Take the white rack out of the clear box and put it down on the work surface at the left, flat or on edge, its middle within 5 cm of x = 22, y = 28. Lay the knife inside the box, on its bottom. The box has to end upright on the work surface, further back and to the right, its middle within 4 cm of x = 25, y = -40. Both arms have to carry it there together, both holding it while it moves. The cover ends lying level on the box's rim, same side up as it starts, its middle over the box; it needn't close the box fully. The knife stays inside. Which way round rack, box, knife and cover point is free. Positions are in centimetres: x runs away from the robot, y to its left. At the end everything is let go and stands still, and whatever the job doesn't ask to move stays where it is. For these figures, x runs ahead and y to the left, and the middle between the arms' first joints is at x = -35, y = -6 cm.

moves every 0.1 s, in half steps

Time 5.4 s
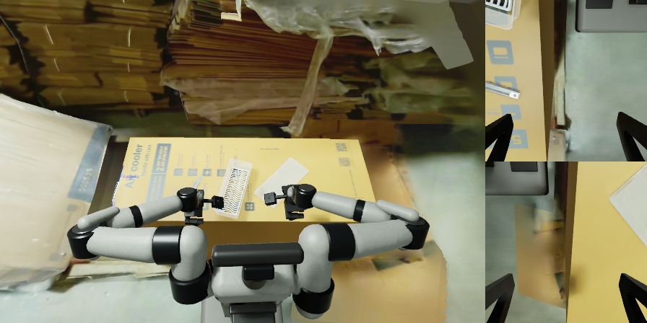C557 R555761370500600501494499600089e613675318 L463765362500600497507497400089e412676308

R495504504503496501500 L501502506501508502500
R489508505506490504500 L502502514504516503500
R479516512512482506491 L506506522504526503500
R476522516514480507491 L507502534504534505500
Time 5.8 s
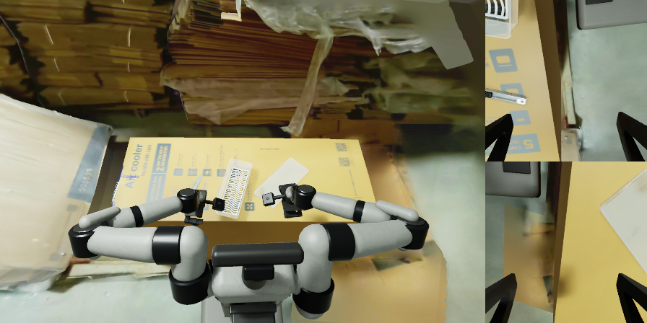C557 R552762372497600507485493599082e613675318 L464767364498600498493498400089e413676308

R476526514514478507488e492496506 L506502537505538506500e514482520
R475524516517478508493e490492507 L508502536507538506500e516482519
R474516524520478508490 L507498543509538505500
R473512531521476508494 L508498545509540505500
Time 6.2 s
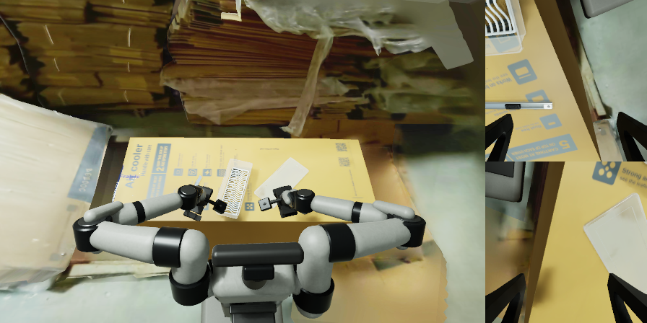C557 R546767375489598517470480593068e612676319 L465769370495600502465500406089e415675312

R474522519517476508490 L506502537505538506500
R474526515515478508493 L507502534505538506500
R473526513515478508490 L510504535507538506500
R473524513514476507494e492508515 L508504536507538506500
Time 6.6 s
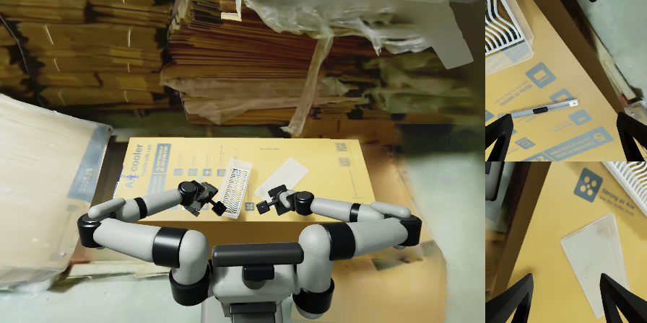C557 R541771379481595525457469585055e611679321 L467770376492599507441501419089e416676315

R471524514514476507490e490510516 L508504536505538506500
R470518521517476508493 L509502538507538506500
R468514526520476508490 L510500540506538504500
R472522516516478510494 L512498543508538503500
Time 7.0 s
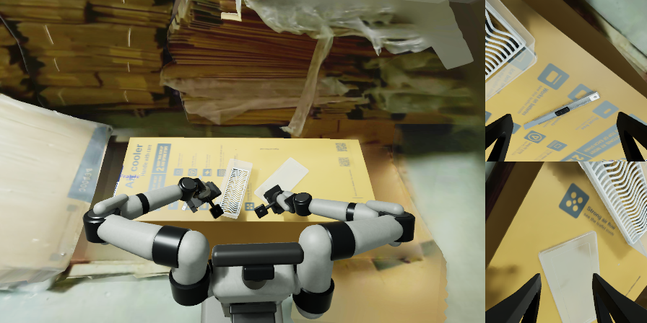C557 R536774383473591531446459574043e610681324 L468773379491599509423499436089e418677318

R471524514515478508490 L511496546509538505500
R472522516515478508493 L515498541508538503500
R468520517516476510490 L514498544508538503500
R469522515516476510494 L514498544508538503500
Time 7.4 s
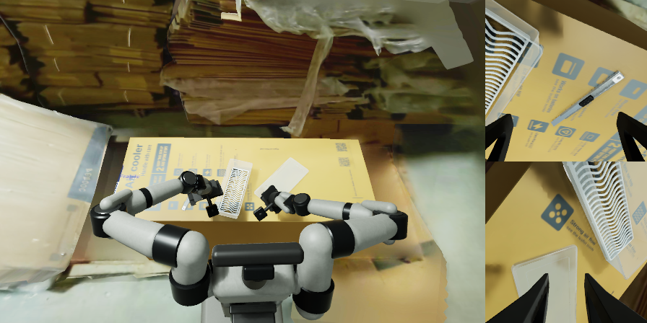C557 R530778387461585536437447557028e608686327 L469775386491598516407498463089e420679322

R471524514515476508490 L513498542506538504500
R468522513515476508493 L515496541506538504500
R469520515515478508490 L515496541508538503500
R468522513516478510494 L517496541508538503500
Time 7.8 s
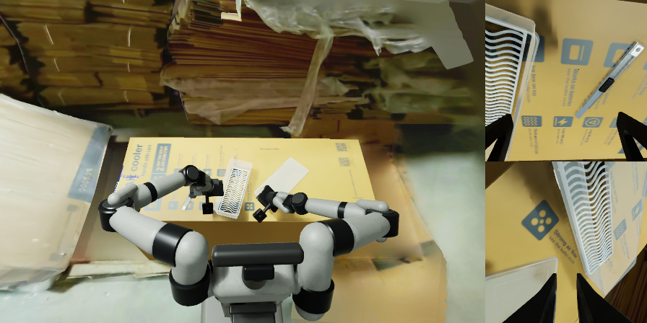C557 R524782391451578538432438540015e605691330 L470777392493598520401495490089e423681327

R480514505508486507500 L512494530504522500500
R481514502507488506495 L513494527504520500500
R479512508510486506495 L512494530505524502500
R479514508510484506500 L512494530505524502500
